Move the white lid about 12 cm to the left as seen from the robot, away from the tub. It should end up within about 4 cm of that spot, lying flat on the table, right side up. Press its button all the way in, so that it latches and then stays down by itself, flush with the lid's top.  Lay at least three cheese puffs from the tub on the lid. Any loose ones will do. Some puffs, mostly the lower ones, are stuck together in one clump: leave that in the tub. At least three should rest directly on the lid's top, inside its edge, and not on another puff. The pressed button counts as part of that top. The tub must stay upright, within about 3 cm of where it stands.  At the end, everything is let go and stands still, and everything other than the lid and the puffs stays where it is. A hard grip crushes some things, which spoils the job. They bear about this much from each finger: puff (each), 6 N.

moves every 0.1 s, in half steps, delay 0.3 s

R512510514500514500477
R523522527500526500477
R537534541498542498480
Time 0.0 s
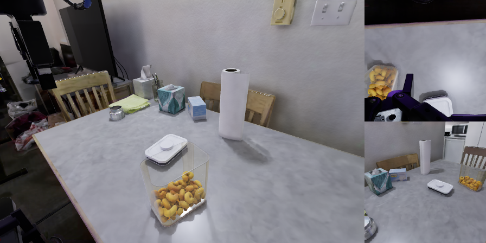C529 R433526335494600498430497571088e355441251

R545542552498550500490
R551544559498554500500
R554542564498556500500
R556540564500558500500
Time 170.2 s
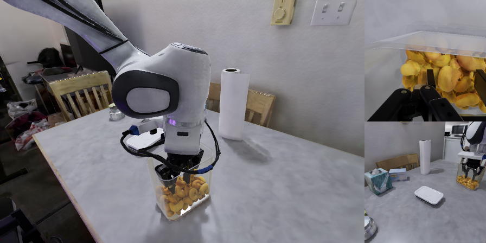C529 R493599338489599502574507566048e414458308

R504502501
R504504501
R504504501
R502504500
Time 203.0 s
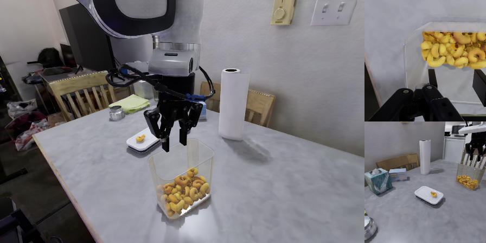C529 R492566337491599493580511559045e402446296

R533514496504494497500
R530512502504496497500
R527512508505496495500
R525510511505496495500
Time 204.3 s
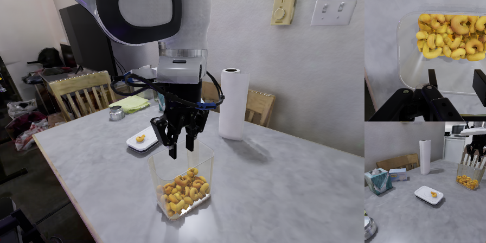C529 R497568335493600494578509562045e404447296

R498498502
hold
R496500499
R496500497
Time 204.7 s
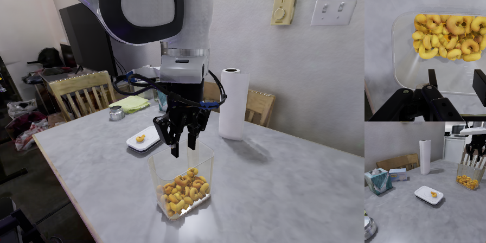C529 R497567336494600495578508562045e404447297

R496500497
R496500497
R496500499
R496500499
R496500499
R496500497
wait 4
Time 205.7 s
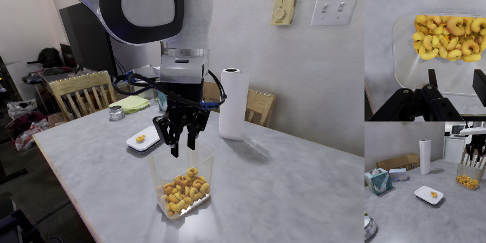C529 R497568336493600495578509562045e404447297

R501514504503512496493
R505530511503524492493
R508548515506538489493
R512562520508546483500
R510572519508544483493
R508574519508542485493
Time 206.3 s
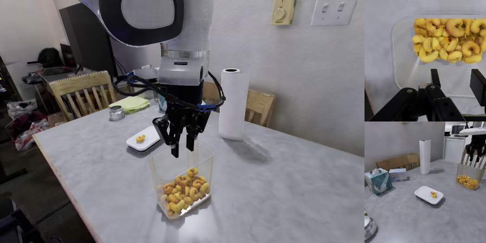C529 R497570337494600497583507556037e405448297

R506578517508538487495
R506580517508536489500
R507558511505524491500
R505552509505522491488
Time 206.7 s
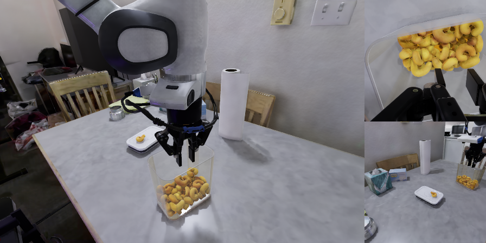C529 R498580339499600502593501538030e407450301

R507546507505520491488
R505532505505516491491
R504532501505512493500
R502530498505510493500
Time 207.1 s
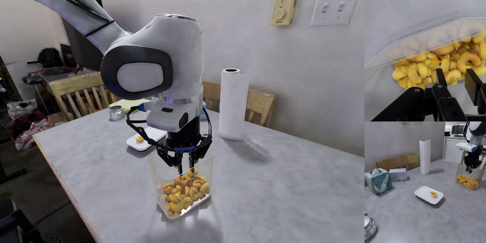C529 R498589341501600504596498528018e409453305

R502524498505508493500
R503522496503504492500
R503520496503502490500
R501520496503500490500
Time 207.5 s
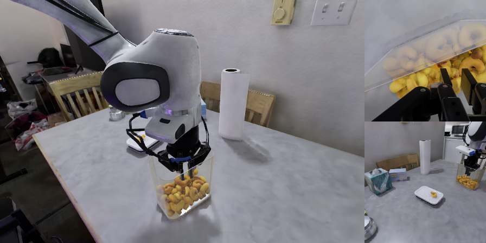C529 R498594341503600506597496523019e411455306

R501518496503500492500
R501518494503498492500
R501518494503498492500
R503516494503498492500
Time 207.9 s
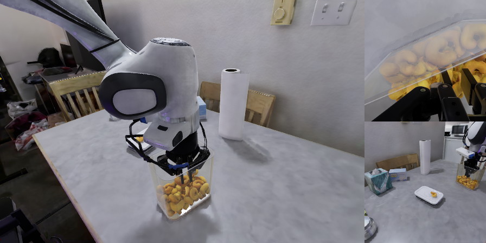C529 R498597341504600507598494521019e412456307

R503512494503498492500
R503506494503498494500
R503502494501498494500
R505500495501498494500
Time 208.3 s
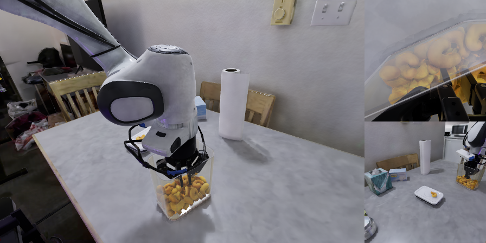C529 R497599341505600508598493521019e413457307

R504498497501498494500
R504498497501498494500
hold
hold
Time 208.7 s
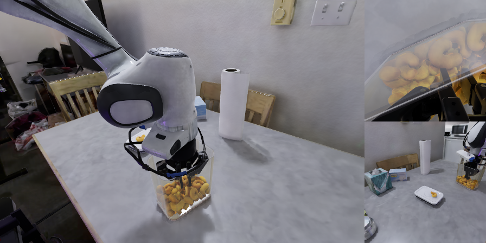C529 R498600341505599508597493521019e413457307

hold
hold
R498496502
R498496502
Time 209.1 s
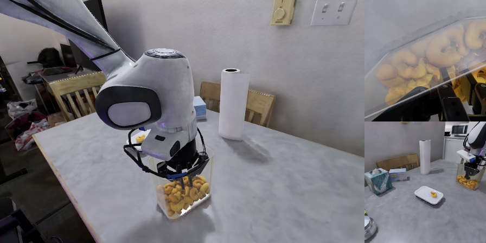C529 R498600340507599508597491522019e413457307

R498496502
R498496500
R498496500
R498496500
R498496500
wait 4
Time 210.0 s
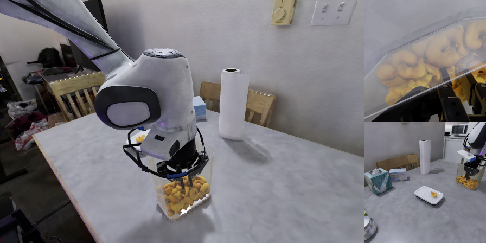C529 R498599340508599509597491522019e413457307

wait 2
R500506500
R500510500500498500500
R502512500500496498500
R502516498
R504518499500496498500
R506520499500496498500
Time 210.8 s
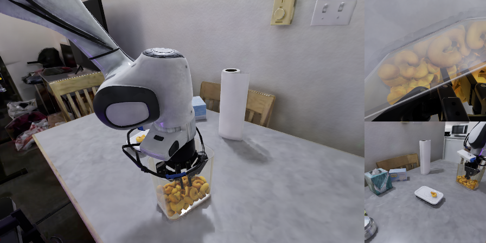C529 R497600340507599509597491523019e413457307

R506520499
R508520499
R508520499
R510520499
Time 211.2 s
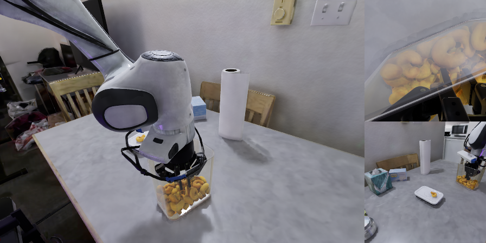C529 R497600340507599510596491525019e413457306

R510520499
R510518499
R510518501
R510516501
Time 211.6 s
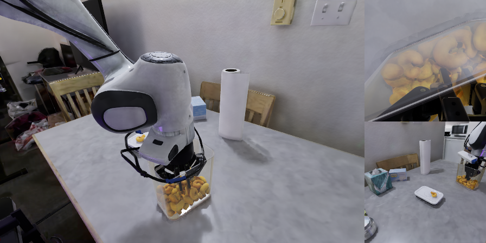C529 R497601340507599510596491525019e413457306

R510516501
R510514501
R510512501
R508510501
R506510501
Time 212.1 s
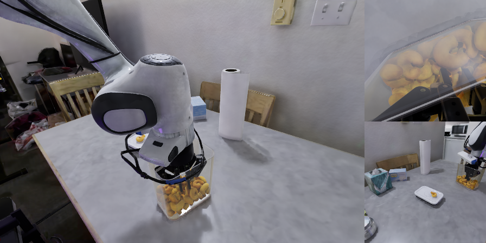C529 R497602340508599510596490525019e414457307

R504510501
R502508502
R502508500
R502506500
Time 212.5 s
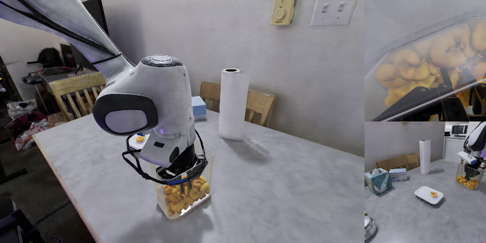C529 R498602340508599510596489525019e414458307

R502506500500500500495
R502506500500500500495
R500506500
R500508500
R500506500
R500506500
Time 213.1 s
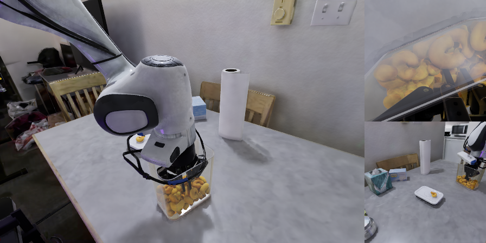C529 R498602340509599510596489525014e414458307

R500506500
R500506500
R500506500
R500506500
R500506500
R500506500
R500506500
R500506500
R500506500
R500506500
R500506500
R500506500
R500506500
R500506500
R500506500
R500506500
R498504498
R498500498498498500500
R498500498496492499500
R497498496494484499500
R497500496494478501500
R495500495492476501500
R495500493492478503500
R497500494492480503500
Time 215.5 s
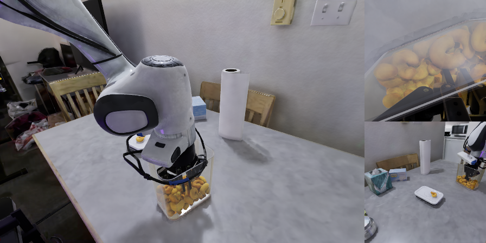C529 R498602340509599510595489529014e414458307

R497500494492486503500
R497500494494490503500
R497500494494492503500
R497500494494494503500
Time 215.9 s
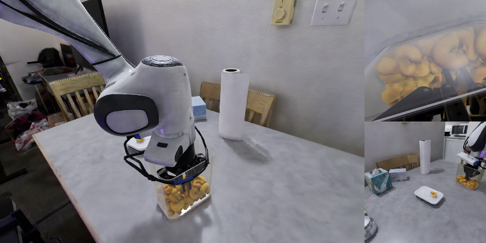C529 R498603340508599509592489538014e414458307

R499498494496496503500
R499498494496498503500
R499498494
R499498494
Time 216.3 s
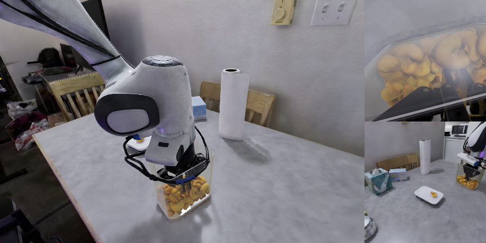C529 R498603340508599508591489541014e414458307

R499498494
R499498494
R499498496
hold
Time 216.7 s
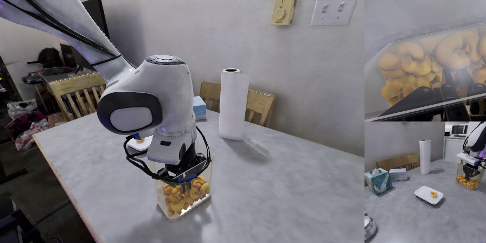C529 R498603340507600507590491542014e415458307

hold
hold
hold
hold
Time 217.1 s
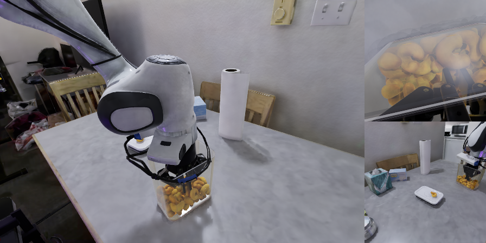C529 R498603339506600507591491541014e415458307

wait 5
R498500500500496500500
R498500498498492500500
R498500498498486500500
R496500497498482500500
R497502496498480500500
R497502496498480500500
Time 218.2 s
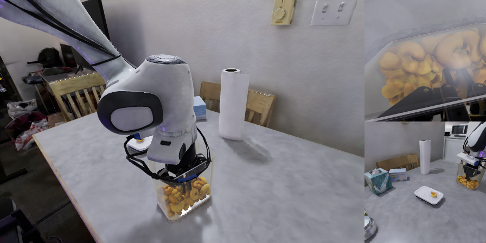C529 R498603339507600506590492542014e415458308

R497502496498484500500
R496502497500488500500
R496502497500490500500
R496502497500492500500
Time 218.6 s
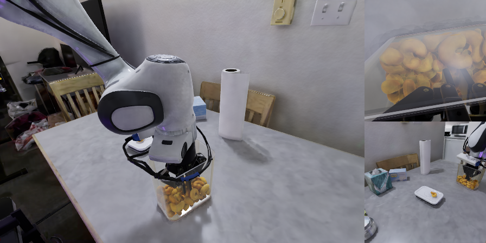C529 R498603339507600505587492548014e415458308

R496502497500492502500
R496502497
R496502497
R496502497
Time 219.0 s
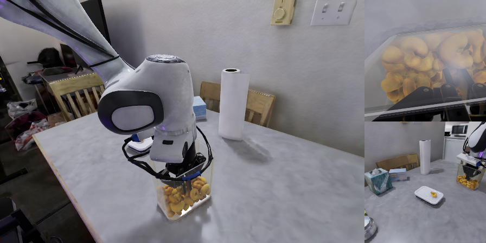C529 R498603339507600505586492550014e415458308

R498502498
hold
hold
hold
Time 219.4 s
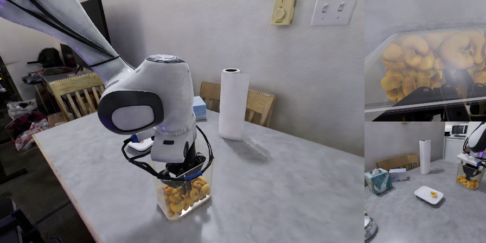C529 R498603339507600505585492552014e415458308

R498502498502502502505
R498502498502502502505
hold
hold
R499500504
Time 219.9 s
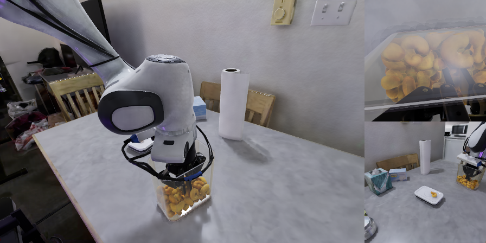C529 R498603338506600504585492552019e415458307

R499500504
R499498504
R499498504
R499498504
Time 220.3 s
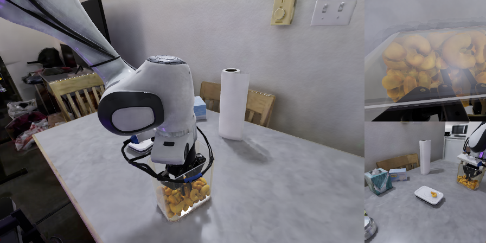C529 R497603338506600505585493552019e415458307

R499498504
R499498504
R499498504
R499498504
R499498504
R499498504
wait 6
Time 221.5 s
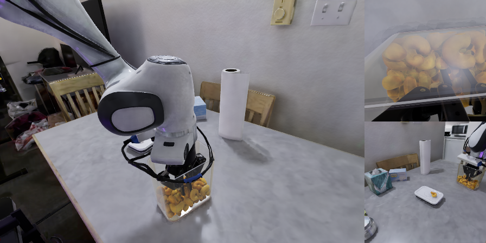C529 R497603338506600505585493551019e415458307

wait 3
R500498502
R500496500500504500500
R500494500502512500500
R502492500502518500500
R502492500504526501500
R504492501504528499500
R504492499502522498500
R504494499500516498500
R504494497500510498500
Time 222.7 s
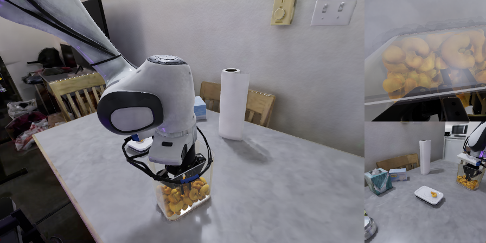C529 R497603339505600507590492544019e415458307

R504494497498506498500
R504494497498506498500
R504494497
R504494497
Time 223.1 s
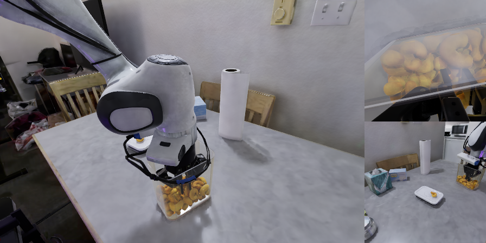C529 R497603339505600508591492540019e415458307

R503496496
R503496494
R503498492
R503498492
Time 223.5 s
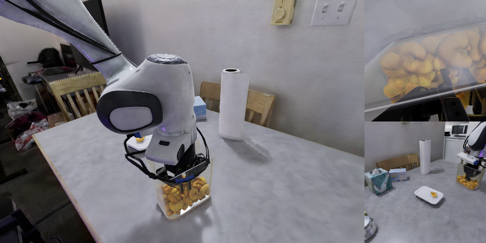C529 R497602340505600507592492537019e414458307

R503498494
hold
hold
hold
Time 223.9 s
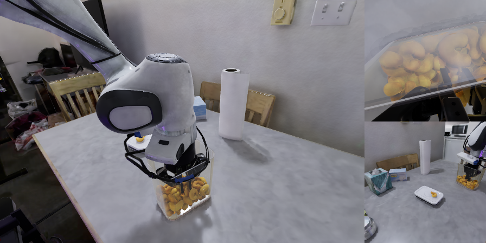C529 R497602339506600507593492537019e414458307

hold
R500492500
R498482500
R498466498
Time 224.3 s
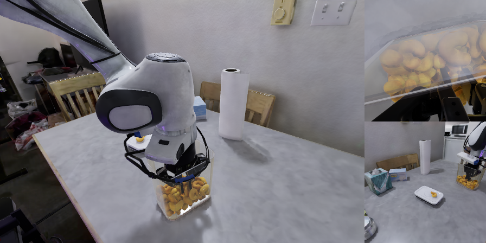C529 R497602339506600507592492537019e414458307

R498456498498498502500
R497438496495496507500
R497424494492494511500
R503414492492490511500
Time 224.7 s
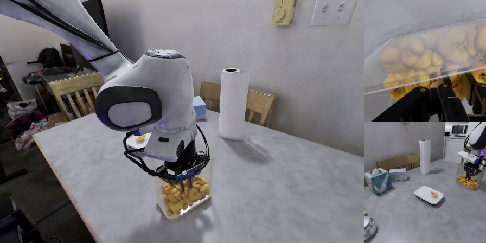C529 R498599339507600506592491538019e412456306

R511408493493488509500
R515418496493488509500
R512432498493490507500
R510458501495494505500
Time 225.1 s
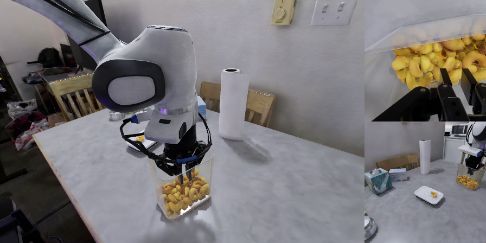C529 R498588337503600503590496543019e409452302

R507480505496496503500
R505494507
R505500507
R507500507
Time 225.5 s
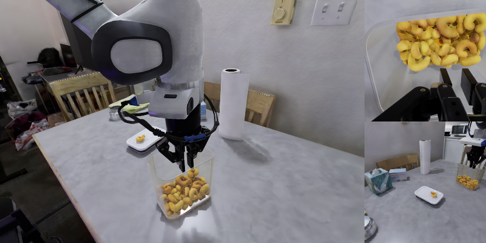C529 R499579336501600501588499547019e406449299

R507500505
R509500505
R510502503
R508506503
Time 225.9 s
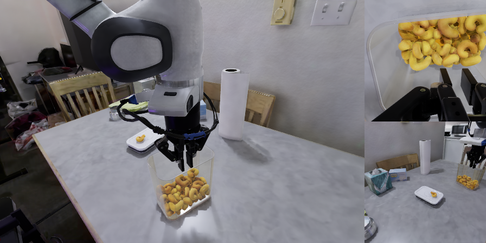C529 R498579336500600500588500547019e406449299

R506508501
R504508501
R502504500
hold
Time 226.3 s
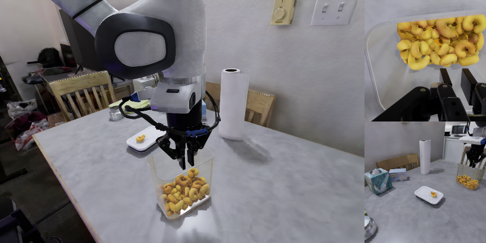C529 R499578336500600499588500547019e406449299

hold
R498496502
R498496502
R498498500
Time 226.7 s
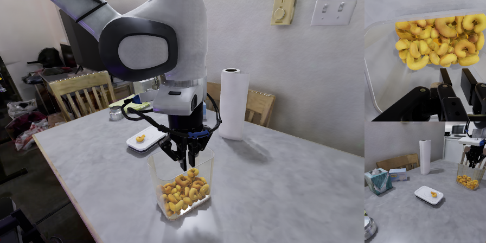C529 R500579336500600499588501547019e407450300

R498498500
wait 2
R496498499
R496498499
R496498499
R496498499
R496498499
R492512513510498503517
R487526524519496507517
R481544538529492508514
R482562544535488507505
R489572539534486501500
R494576531531486498500
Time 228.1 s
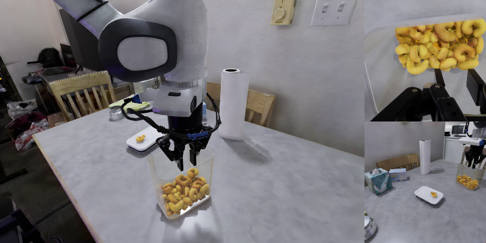C529 R498580339497600505588500547036e408450300

R499562520523490497500
R500554514517492496494
R502546512513494494494
R505536509511496493495
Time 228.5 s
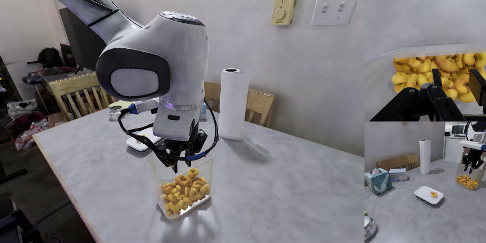C529 R494588344494598520586495551036e411452300

R503536506507496493500
R504536503507498495500
R504536503505498495500
R504534501505498495500
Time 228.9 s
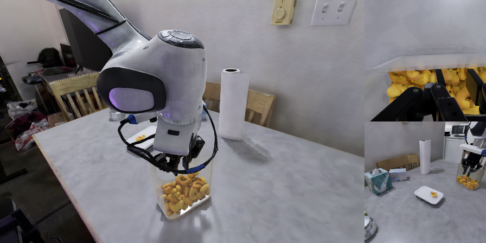C529 R494592346494597524585492552030e413454301

R504534501505498495500
R504534501505500495500
R504536499505500493500
R504532497503500494500
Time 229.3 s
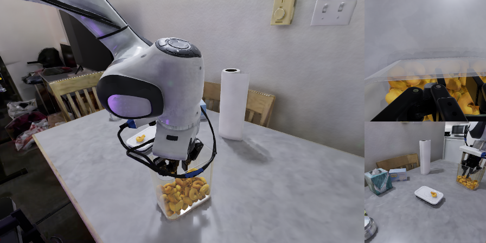C529 R493595347495597525585491553030e414455301

R504526497503498494500
R506522497
R506518497
R507518495
